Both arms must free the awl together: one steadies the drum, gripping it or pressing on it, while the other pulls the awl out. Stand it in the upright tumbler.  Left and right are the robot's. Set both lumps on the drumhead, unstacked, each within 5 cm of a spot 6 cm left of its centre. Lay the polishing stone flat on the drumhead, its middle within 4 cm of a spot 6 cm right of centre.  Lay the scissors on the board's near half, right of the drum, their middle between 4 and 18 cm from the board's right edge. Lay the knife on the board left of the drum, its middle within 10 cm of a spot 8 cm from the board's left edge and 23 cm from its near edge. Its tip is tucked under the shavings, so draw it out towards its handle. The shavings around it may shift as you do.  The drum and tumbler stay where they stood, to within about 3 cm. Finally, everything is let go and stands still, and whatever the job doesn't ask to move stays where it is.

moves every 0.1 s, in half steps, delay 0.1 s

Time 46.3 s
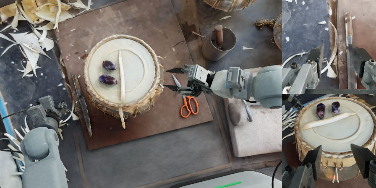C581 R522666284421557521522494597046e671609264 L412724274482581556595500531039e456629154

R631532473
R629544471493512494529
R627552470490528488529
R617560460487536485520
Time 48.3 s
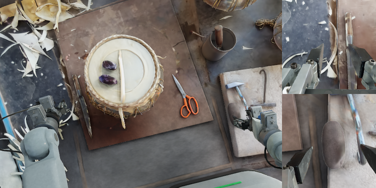C581 R614735259501592540597490521075e695631232 L412724274482581556595500531039e456629154

R506502501
R506502501
R506502501
hold
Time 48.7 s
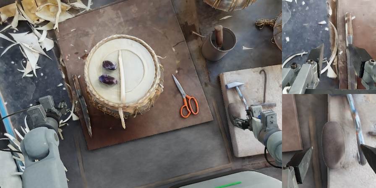C581 R614735259501592540597490521075e695631231 L412724274482581556595500531039e456629154

hold
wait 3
R502520502501500496500
R502540502502500490500
R502560500503500488500
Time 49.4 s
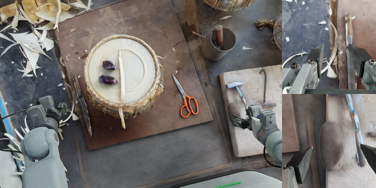C581 R615738259503591541597487521075e694633231 L412724274482581556595500531039e456629154

R503568503503500486500
R507560504501500488500
R502546502499500494500
R503532503e488520487
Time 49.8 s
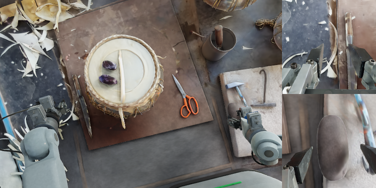C581 R615749260510590542596479521075e687640232 L412724274482581556595500531039e456629154

R500526500e493518484
R498518500
R495512503
R495506503500500500460
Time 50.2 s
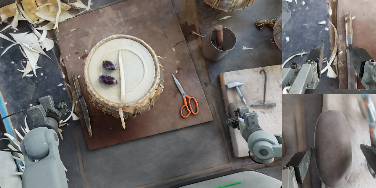C581 R616754260511590542595478521075e686643230 L412724274482581556595500531039e456629154

R496502501500502500460
R496500501502500500460
R498500500502500502460
R498500500500500502460
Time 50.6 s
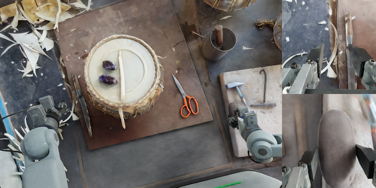C581 R616755261511590542595478521054e685643230 L412724274482581556595500531039e456629154

R498500498498500500460
hold
hold
hold
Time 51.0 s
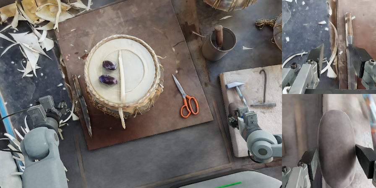C581 R616755261511590542595478521054e686643230 L412724274482581556595500531039e456629154

hold
R498476500
R498450500
R488420510
R478406516503498503490
R448396523508488508490e514484503
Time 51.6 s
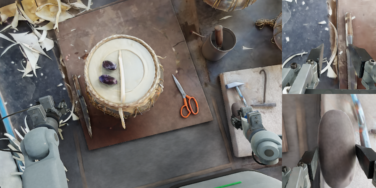C581 R615745260512590541595478521054e688640231 L412724274482581556595500531039e456629154

R429392527510478510490e509488504
R412388530512474513490
R410384536514474513490
R405382541514472513490
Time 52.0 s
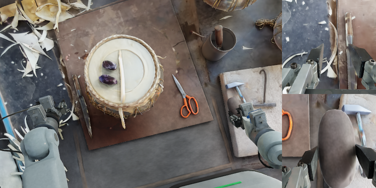C581 R602725264500588547592482534054e688638233 L412724274482581556595500531039e456629154

R402384536512472513490
R402384536514472513490e475496531
R402382536514472513490e472492537
R402386536514474513490
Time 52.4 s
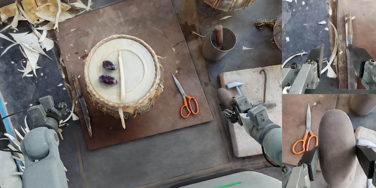C581 R583703271483584551584485552054e684636241 L412724274482581556595500531039e456629154

R399386541515474514490
R395394541514472513490e455462566
R391400542514472513490e450452571
R389410550514476511490
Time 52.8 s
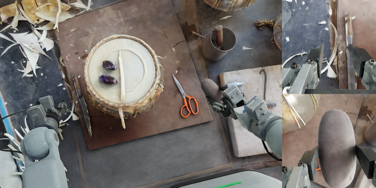C581 R561683277465578552573488567054e675631251 L412724274482581556595500531039e456629154

R385424549510480508490
R380434554507490506490
R377442557e380458564
R373454558e373450558
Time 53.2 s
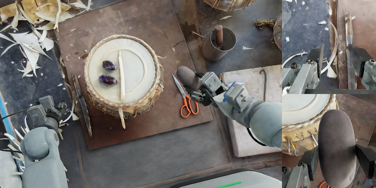C581 R537670285455574550565488575054e657626263 L412724274482581556595500531039e456629154

R373464565
R377488559
R379502560e384464516
R408532554e412466510
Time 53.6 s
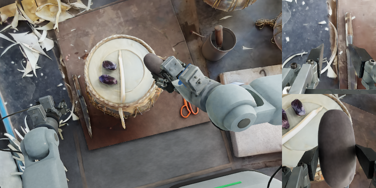C581 R510665294455574550565488575054e633620270 L412724274482581556595500531039e456629154

R438556550
R472566535
R485554521
R495538513e488474508
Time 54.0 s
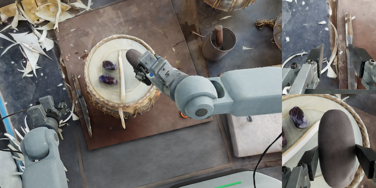C581 R498676301455573551565488575054e621618270 L412724274482581556595500531039e456629154

R498528508e491464512
R499510512
R500508508
R497500505
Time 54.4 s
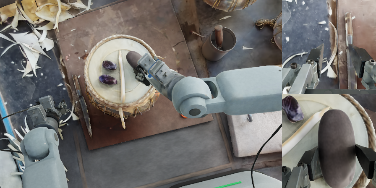C581 R498682302456574551566488574054e620615271 L412724274482581556595500531039e456629154

R497498503e495486503
Re495486503
R500496502
R500496502
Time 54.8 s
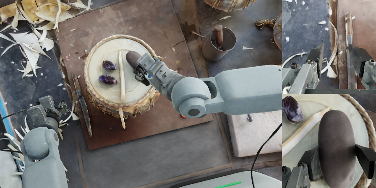C581 R498683302456573552566487574054e619613271 L412724274482581556595500531039e456629154

R499496504
R500496502
R500496502
R500496502
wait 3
R500500500500500500517
R500500500500500500517
R500500500500500500515
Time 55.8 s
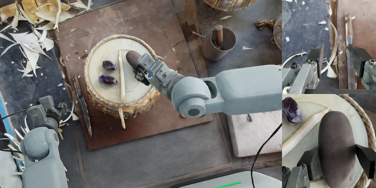C581 R498682302456573552566487574060e619613272 L412724274482581556595500531039e456629154

R500504498500500498505
R502504498
R500504498
R502504500
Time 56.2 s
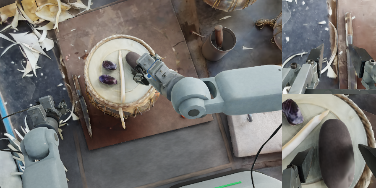C581 R497682302456573552566487574069e619613272 L412724274482581556595500531039e456629154

R505482495
R508458492
R515424487500500502500
R524410485e527446518
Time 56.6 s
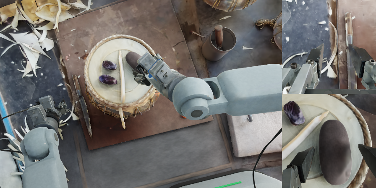C581 R499677301457574552566487574069e621610273 L412724274482581556595500531039e456629154

R551408474e549438521
R575412467
R584430463
R580438460e574444508
